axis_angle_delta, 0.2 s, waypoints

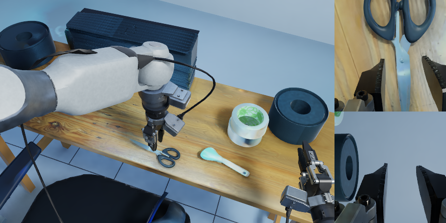R 603 -151 202, 94 34 0, 0 0 100, 27. L 595 209 45, 0 2 -100, -99 12 0, 31. Camera 122 -6 785, 61 24 -75, 36 -93 0

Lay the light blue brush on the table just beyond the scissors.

right position: 0.0 0.0 0.0; rotation: -0.30 -0.26 0.92 0.1; gripper: 2.8
left position: 0.8 -4.4 1.8; rotation: -0.81 0.20 -0.55 3.7; gripper: 3.9
